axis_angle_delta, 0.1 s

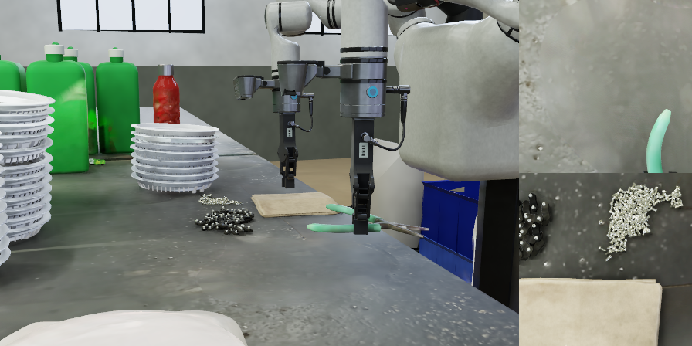R 276 -154 33, 1 11 -99, -7 -99 -11, 25. L 301 264 59, 0 0 -100, -32 -95 0, 16. Camera 590 927 253, -23 -96 -18, -97 23 0

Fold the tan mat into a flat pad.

right position: -0.1 -0.8 3.2; rotation: -0.19 -0.45 0.87 0.4; gripper: 2.5
left position: -0.1 -3.9 0.3; rotation: 0.02 0.02 1.00 2.1; gripper: 0.0
